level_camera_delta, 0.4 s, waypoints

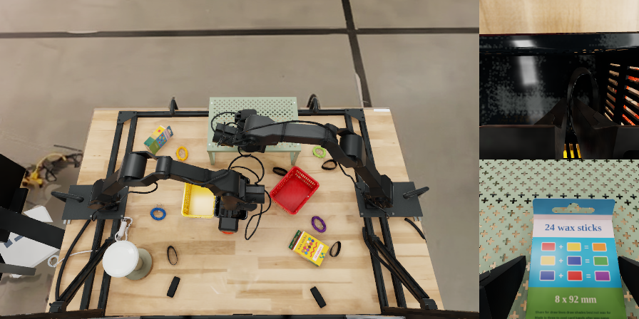R 22 866 510, 0 77 63, 100 0 1, 78. L -39 1001 283, -1 100 0, -9 0 -100, 4. Camera 1025, -1 90 43, 100 1 0

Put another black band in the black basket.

R531458485495486491493 L500467499500500500513
